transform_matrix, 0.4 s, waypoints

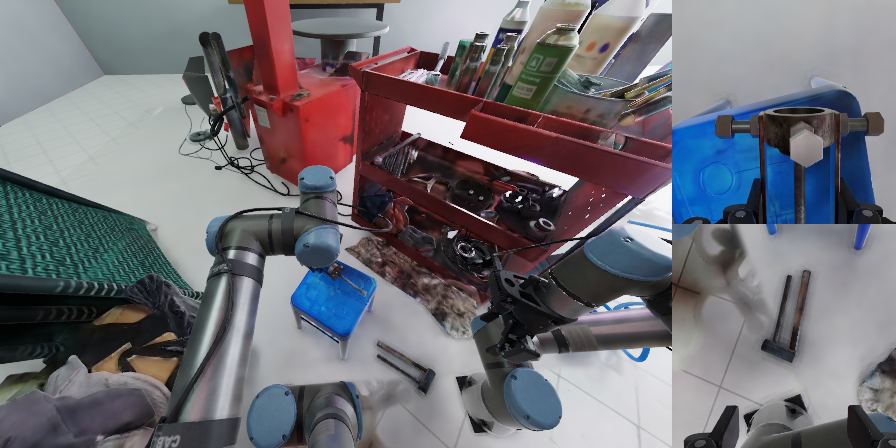R 114 -194 344, -8 22 -97, 92 -36 -15, 73. L 336 179 316, 0 0 -100, 72 -69 0, 47. Camera -8 160 893, 66 -3 -75, -5 -100 0
right matrix: 0.385 0.920 -0.076 0.114 0.907 -0.362 0.216 -0.194 0.171 -0.152 -0.973 0.344; gripper: 0.073
left matrix: 0.692 0.722 0.000 0.336 0.722 -0.692 0.002 0.179 0.002 -0.002 -1.000 0.316; gripper: 0.047

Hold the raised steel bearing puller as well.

right matrix: 0.386 0.921 -0.055 0.114 0.906 -0.367 0.210 -0.189 0.173 -0.131 -0.976 0.350
left matrix: 0.646 0.763 0.000 0.338 0.763 -0.646 0.003 0.180 0.002 -0.002 -1.000 0.322; gripper: 0.008
